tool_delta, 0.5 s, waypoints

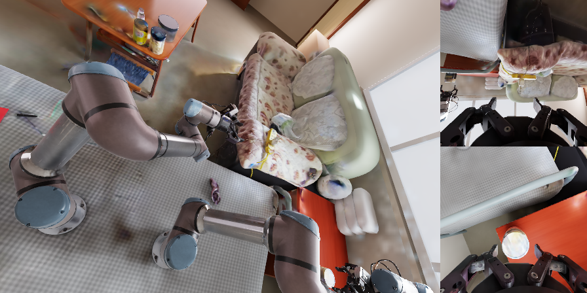R 938 653 -185, 0 100 0, 64 0 77, 87. L 442 618 463, 98 21 -1, 1 0 100, 88. Camera 801, 40 79 46, 89 -45 0

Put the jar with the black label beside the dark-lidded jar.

R500500500500500500501 L551694433456501490501
